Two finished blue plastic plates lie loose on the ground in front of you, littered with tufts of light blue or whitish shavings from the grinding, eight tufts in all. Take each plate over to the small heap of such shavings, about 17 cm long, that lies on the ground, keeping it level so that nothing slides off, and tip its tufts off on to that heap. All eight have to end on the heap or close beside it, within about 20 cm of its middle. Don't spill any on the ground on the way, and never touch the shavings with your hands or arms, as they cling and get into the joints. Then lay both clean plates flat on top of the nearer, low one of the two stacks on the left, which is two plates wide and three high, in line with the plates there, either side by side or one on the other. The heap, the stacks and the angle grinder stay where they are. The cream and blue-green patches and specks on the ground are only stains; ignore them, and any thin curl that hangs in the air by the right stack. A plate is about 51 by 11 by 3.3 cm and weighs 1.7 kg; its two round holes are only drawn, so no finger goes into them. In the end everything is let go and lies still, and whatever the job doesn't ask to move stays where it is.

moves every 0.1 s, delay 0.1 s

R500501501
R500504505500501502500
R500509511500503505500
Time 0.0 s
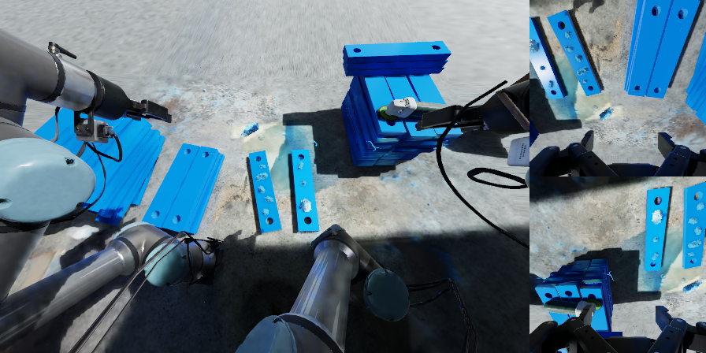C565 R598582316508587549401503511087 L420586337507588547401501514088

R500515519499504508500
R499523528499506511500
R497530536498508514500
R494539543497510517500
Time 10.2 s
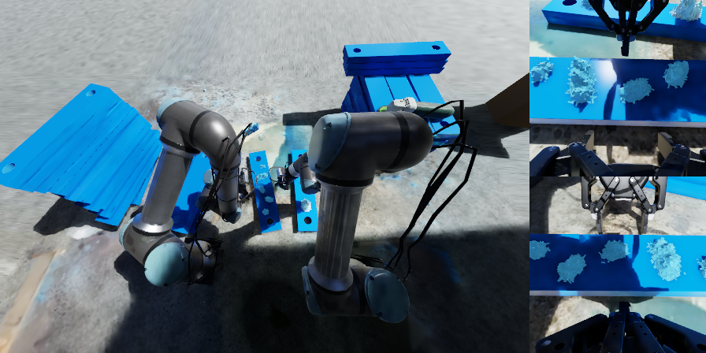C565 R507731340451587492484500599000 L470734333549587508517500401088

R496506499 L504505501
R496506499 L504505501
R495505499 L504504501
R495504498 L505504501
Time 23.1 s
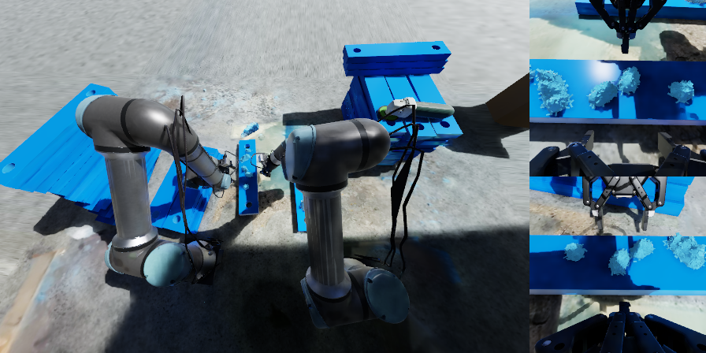C565 R484729360451587497495500600000 L445732358550587503505500400088

R496511499 L504509501
R496510499 L504508501
R496510499 L504508501
R497508500 L503506501
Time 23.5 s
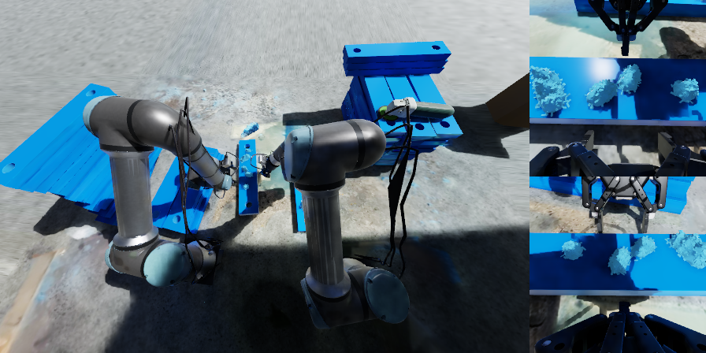C565 R483731360451587497495500600000 L446734358550587503505500400088

R496508500 L503506501
R496507500 L504505501
R496507500 L504505501
R496506500 L504505501
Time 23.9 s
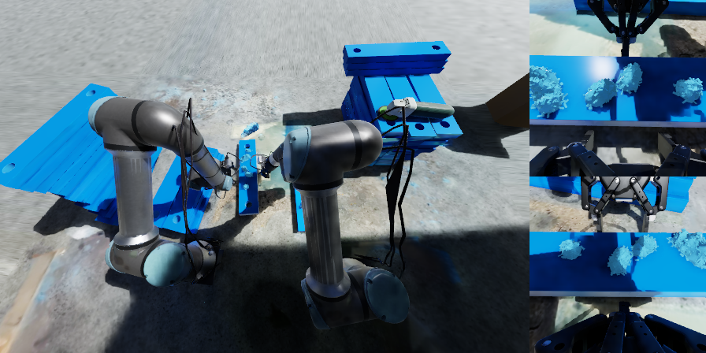C565 R482733360451587497495500600000 L447736358550587503505500400088

R496506500 L504504501
R496505500 L504503501
R496505499 L504503501
R497504499 L503502501
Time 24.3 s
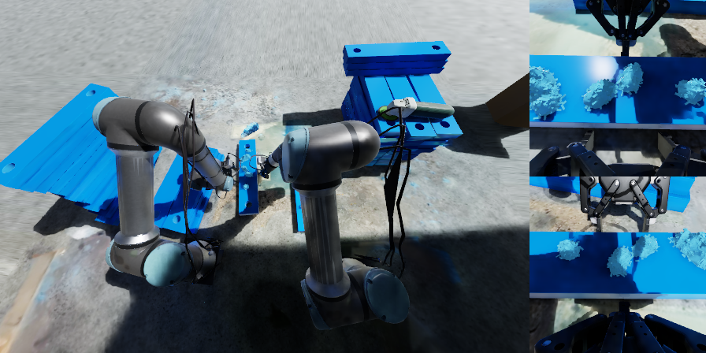C565 R481734360451587497495500600000 L448737358550587503505500400088

R497503499 L503502501
R497503500 L503501501
R498502500 L502500501
R497502500 L502500501
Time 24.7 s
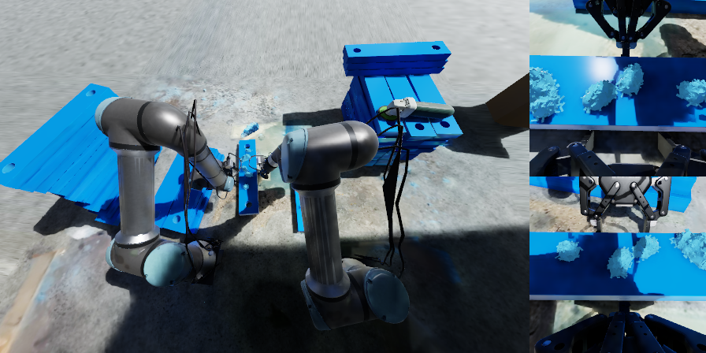C565 R480734360451587497495500600000 L448737358550587503505500400088

R497501500 L502499501
R497500500 L503498501
R497500500 L503498502
R498499500 L503497502
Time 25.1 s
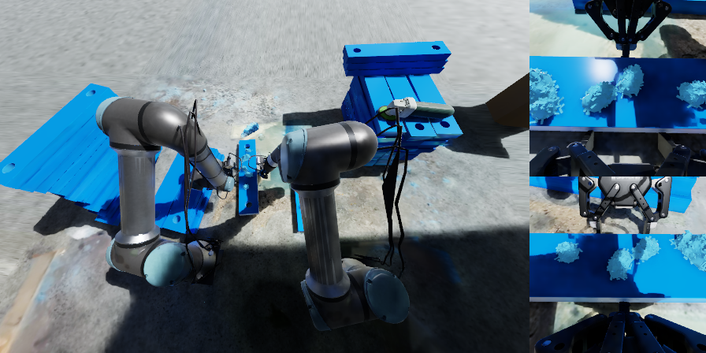C565 R480734360451587497495500600000 L449737358550587503505500400088

R498499500 L502496502
R498498500500500501500 L502496502
R498497500 L502495502
R498497501 L502496502
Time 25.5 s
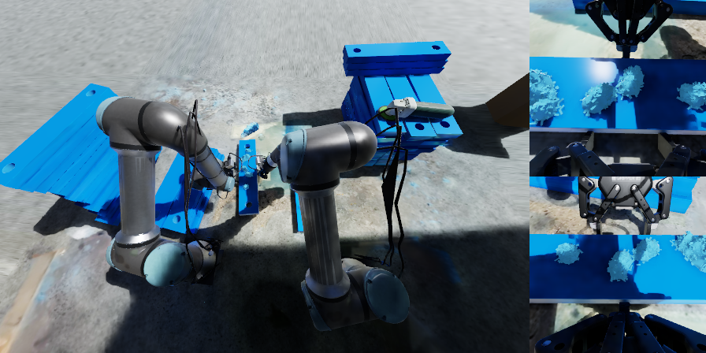C565 R479734360451587497495500600000 L449737358549587502505500400088

R498498501 L502496502
R498498501 L502497502
R498498501 L502497502
R498498501 L502497502
R498498501 L502497502
R498498501 L502497502
R498498501 L502497502
R498498501 L502497502
R498498501 L503496502
R497497501 L503496502
R497497500 L503495502
R497495500 L504494502
R496494500 L504493502501501498500
R496493500 L504492502
R496491500 L504490502
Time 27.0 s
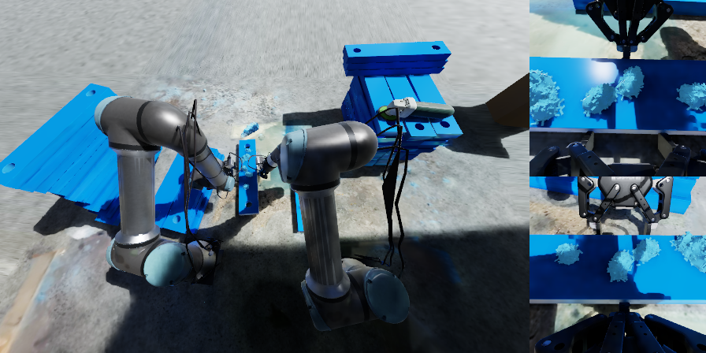C565 R479733360451587497495500600000 L449736358549587503505500400088

R496491500 L504489502
R496490500 L504489502
R496491500 L503490502
R496493500 L503492502
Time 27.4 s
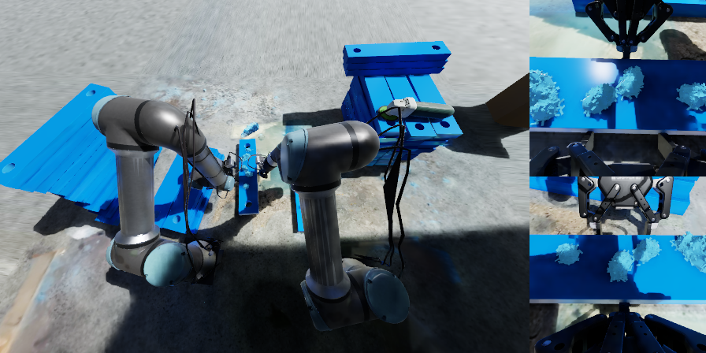C565 R479732360451587497495500600000 L449735358549587502505500400088

R495494500 L503493502
R495495500 L503494502
R495496500 L503495502
R495497500 L503495502
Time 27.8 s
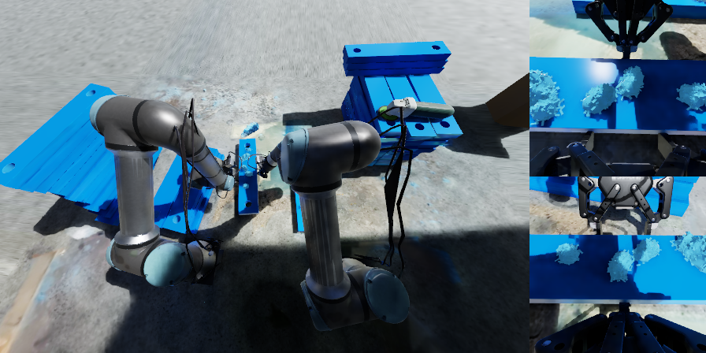C565 R479731360451587497495500600000 L449734358549587502505500400088

R495497500 L503496502
R495497500 L503496502
R496499500501499502500 L503497502
R496500500500498503500 L503498502500499498500
R496502500500498503500 L503500502
R496503500 L502501502
R496504500 L502502502
R497504500 L501502502
R497503500 L501501502
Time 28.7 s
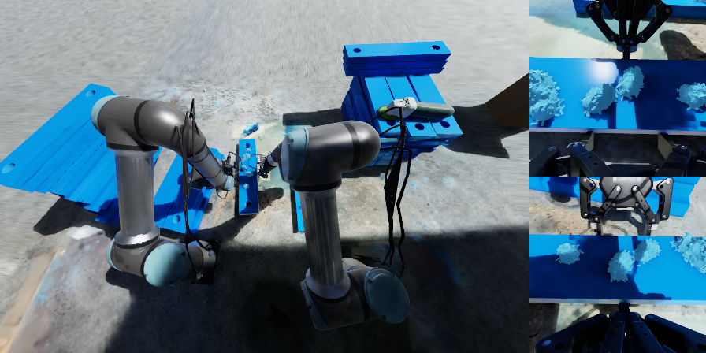C565 R479732360450586497494500600000 L450735358550587502506499400088

R498503500500500501500 L500501502
R499503500 L500501502501500500500
R500502500 L499500502
R501502500 L497500501
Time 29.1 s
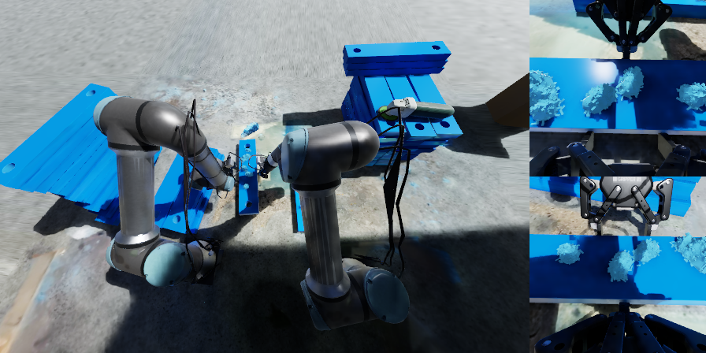C565 R479733360449586497494500600000 L450736358550587503506500400088

R503501500500500500500 L496499501
R503502501 L495499502
R503502503 L495499503
R502502504 L496499505
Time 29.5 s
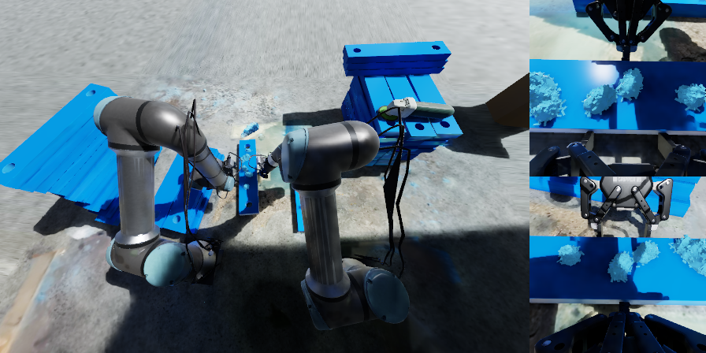C565 R480733360449586497494500600000 L449736358550587503505500400088

R500502505 L497499507
R499501505 L499499506
R498501503 L500498505
R498500502 L500497504
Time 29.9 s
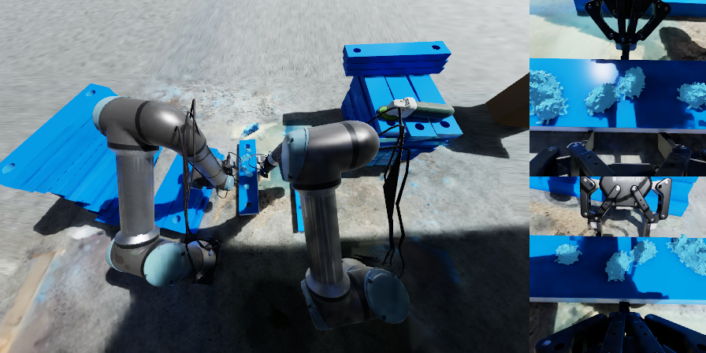C565 R480733361449586497494499600000 L449736359550587503505500400088

R497500500 L501497503
R497499500 L501496503
R497499500 L501496503
R498498500 L502495503
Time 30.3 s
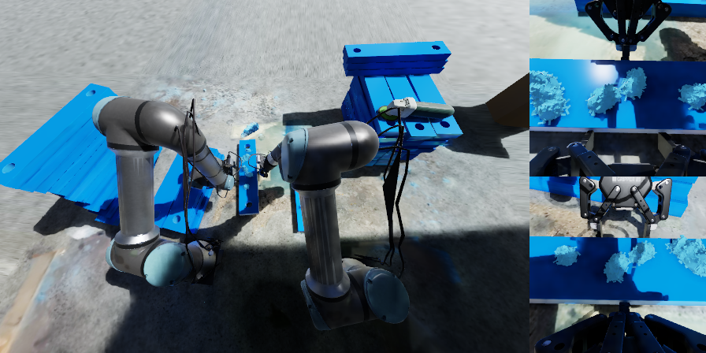C565 R479733361449586497494500600000 L449736360550587503506500400088

R497497500 L502495503
R497497500 L502495502
R496496500 L502495502
R496495500 L502495502
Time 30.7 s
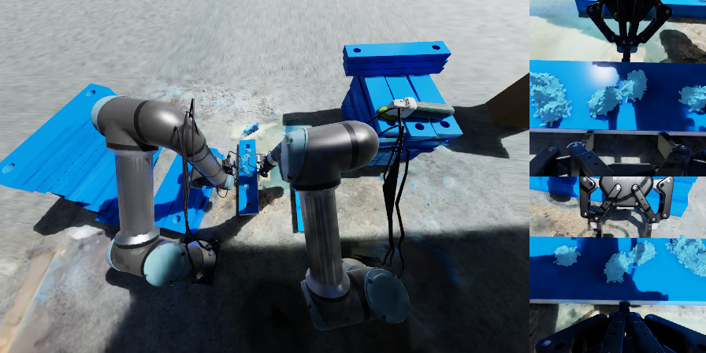C565 R479732361450586497494500600000 L449735360550587503506500400088

R496494500 L503494502
R496493500 L503492502
R496491500 L503491502
R496491500 L503490502
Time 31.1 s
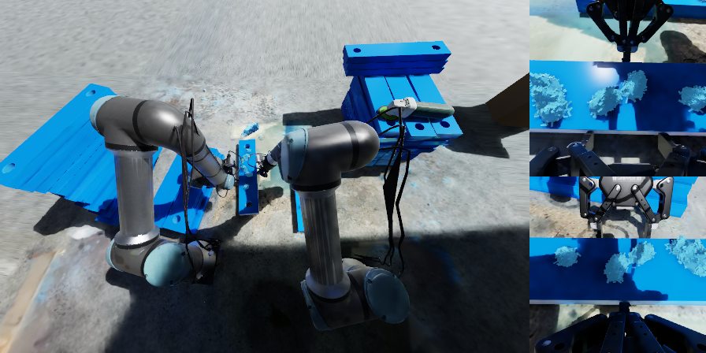C565 R479732361450587497494500600000 L449734360549587503506500400088

R496490500 L503489502
R496492500 L503491502
R496494500 L503492502
R496495499 L503494502
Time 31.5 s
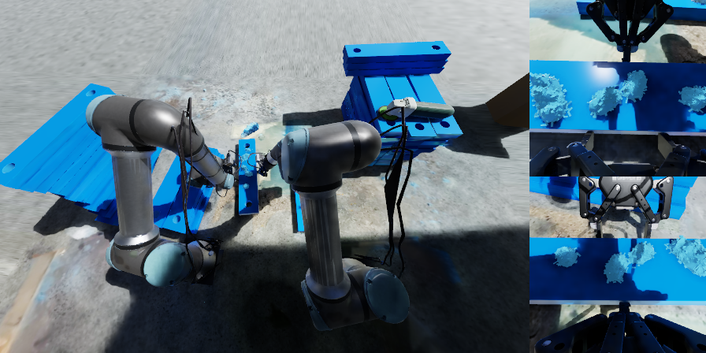C565 R479730361450587497494500600000 L449733360549587503506500400088

R496497499 L504495502
R496497499 L504496502
R496497499 L504496502
R496497500 L504496502
R496497500 L503496502
R496495500 L503494502
R496493500 L503492503501501498500
R496489501 L503488504
R496486502 L503485505
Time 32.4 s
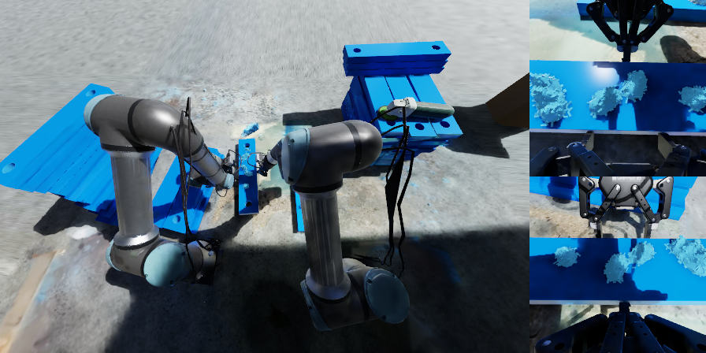C565 R479729361450587497494500600000 L449732360549587503506500400088

R495481503500500502500 L503479506
R495477504 L503475507
R495472505 L503470508501502498500
R495468506500501502500 L502467509
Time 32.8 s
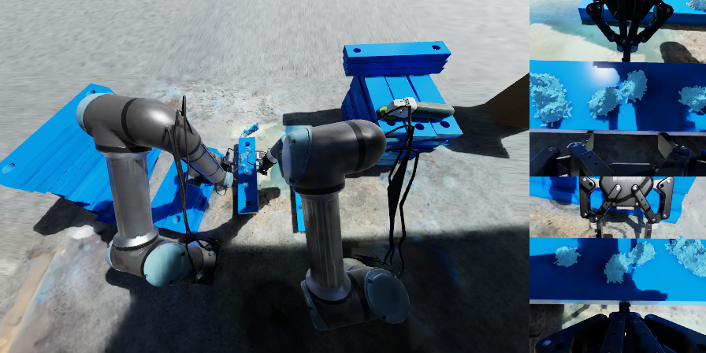C565 R479725362450587497495500600000 L449728361550587503505500400088

R494463506 L502462510
R494459507501502502500 L502458511500502499500
R494456508 L502455512500502499500
R494455508 L502454512500503499500
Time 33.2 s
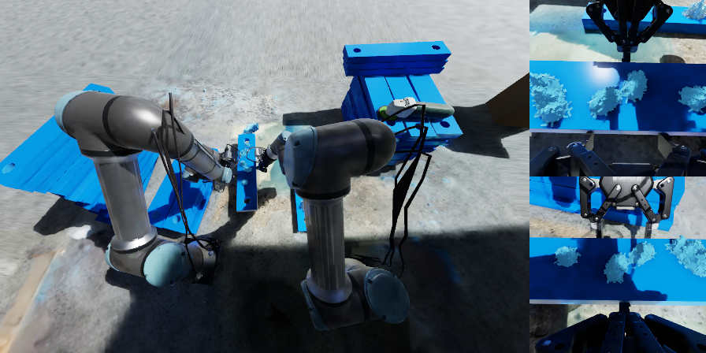C565 R479717364450586498496500600000 L449720363550587502504500400088

R494454509500502502500 L502453512501503498500
R494453509 L502452512501503498500
R494455509 L502454512501502498500
R494456508500502501500 L502456512
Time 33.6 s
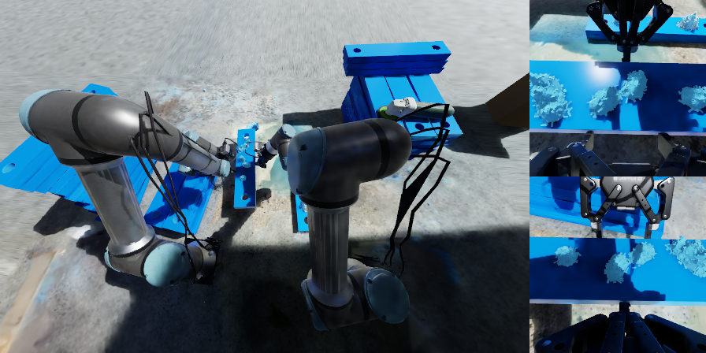C565 R479707366450586499498500600000 L449710365550587501502500400088

R494460508 L502460511501502498500
R494464507 L502463510
R494469506 L503468509
R494473505 L503471508
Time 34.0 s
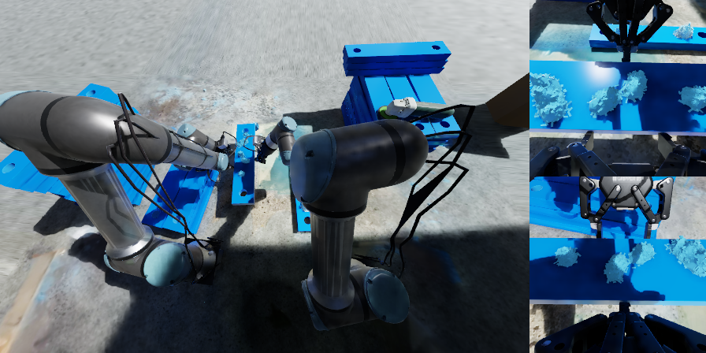C565 R479699367450586499499500600000 L448702367550587500501500400088

R494478504 L503476506
R494481503 L503480506
R494486502 L503485504
R495490501 L503488504
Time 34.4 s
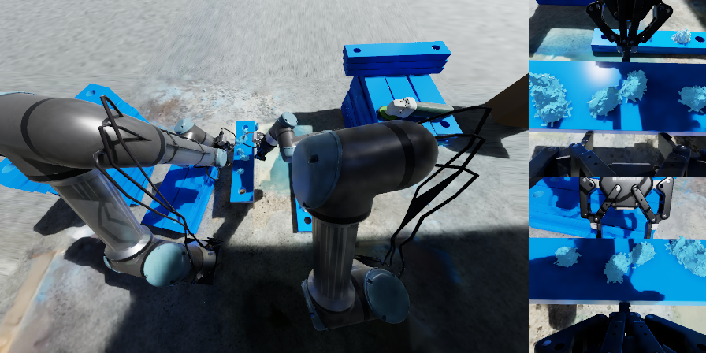C565 R479695368450587499500500600000 L448698368550587500500500400088

R495492501 L503491503
R495494500 L503493503
R495495500 L503494503
R494495500 L503494502
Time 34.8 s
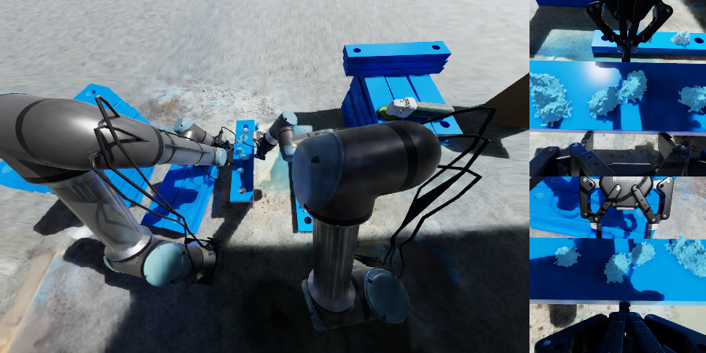C565 R479694368450587500500500600000 L448697369550587500500500400088

R494496500 L503494502
R494496500 L503494502
R494496501 L503494503500501499500
R495495501499500502500 L503494503
R495494502 L503493504498501499500
R495494503497500502500 L503492505497501499500
R495493505495500502500 L502491506495501499500
R495492506494500502500 L502490506494500499500
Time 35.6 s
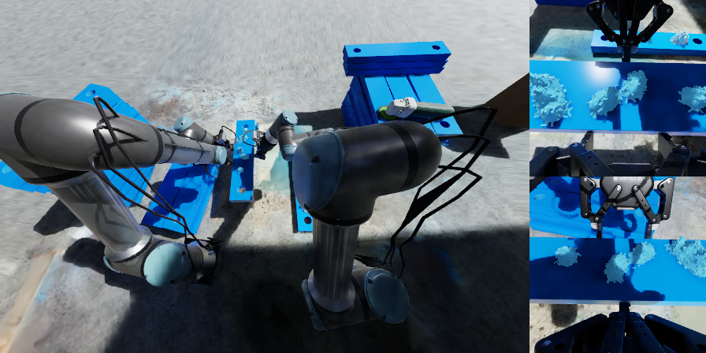C565 R479693369450586498500502600000 L448696369549587497500497400088

R495492507492500502500 L502488507492500499500
R495491508490500502500 L503487508491500499500
R495490509489500503500 L503486509490500499500
R495490510488500503500 L503486510489500499500
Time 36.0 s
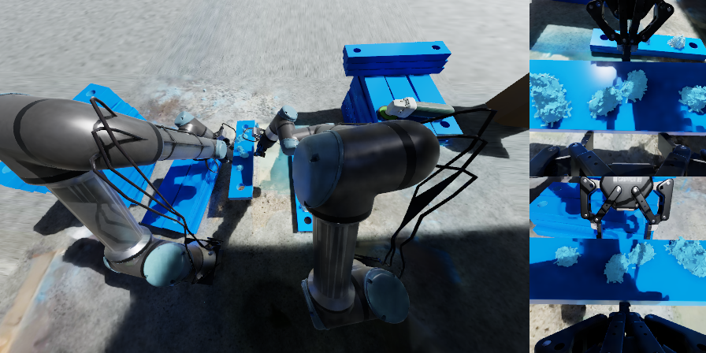C565 R479691371449586492500509600000 L448694370549587491500490400088

R495489511487500503500 L503485511488500500500
R495489511486500503500 L503486511487500500500
R495489511486500502500 L503485512486500500500
R495488511485500502500 L503485512486501499500
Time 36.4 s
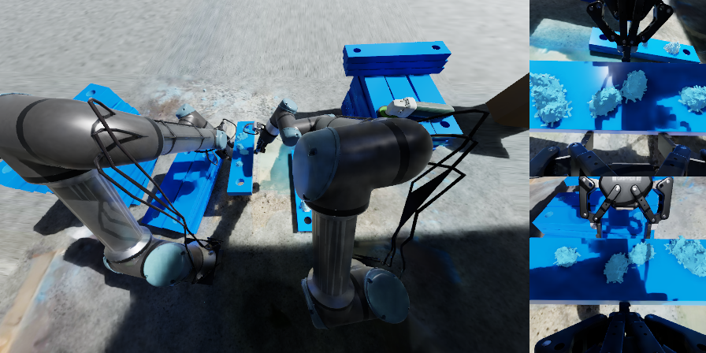C565 R479689373448584483500520598000 L448692373548586482500480402088

R495488511485500502500 L503485512486500499500
R495488511485500502500 L503486512486500499500
R495488511486500502500 L503486512486500498500
R495488511486500502500 L503486511486500498500
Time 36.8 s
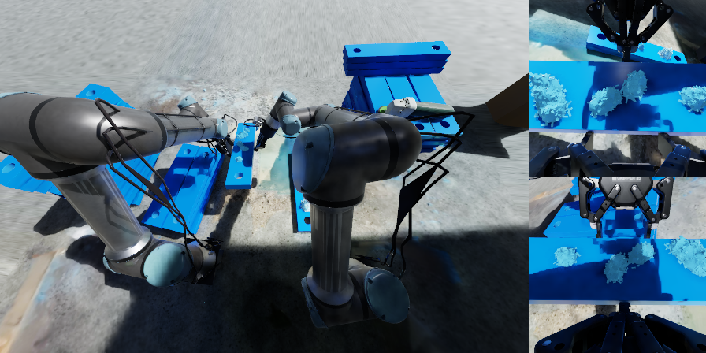C565 R479687376448581473500532595000 L448689375547584472500468405088

R494488510487500502500 L503486511487500498500
R494489510487500501500 L503487510487500498500
R494489509488500501500 L503487510488500499500
R495490509489500501500 L503488510489500499500
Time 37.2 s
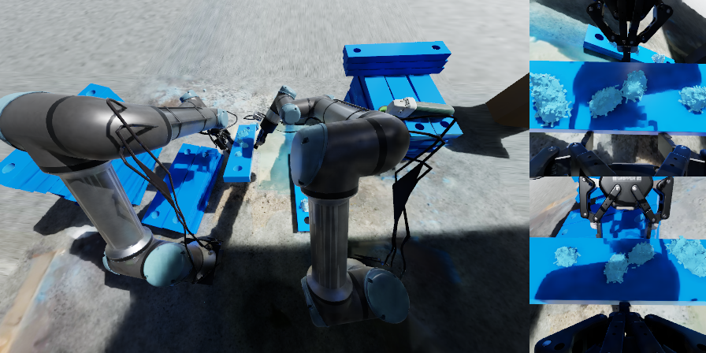C565 R479685378448577464500542591000 L448687378547580462500458409088

R495491508490500501500 L503489509490499499500
R495491508490500502500 L503489509491499498500
R495492507491500502500 L503490508491499498500
R494492507491500502500 L503490508492499498500
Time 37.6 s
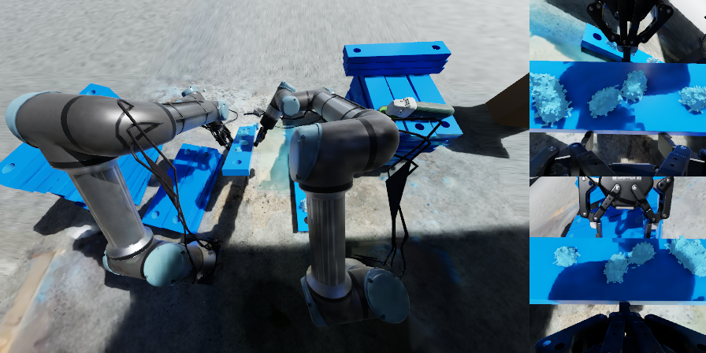C565 R479683380448575459500549587000 L448685379547577456500451413088

R494493506492500501500 L503491507493499498500
R494493506493500501500 L503491507493500499500
R495494505493500501500 L503492506494500499500
R495494505494500501500 L503492506494500499500
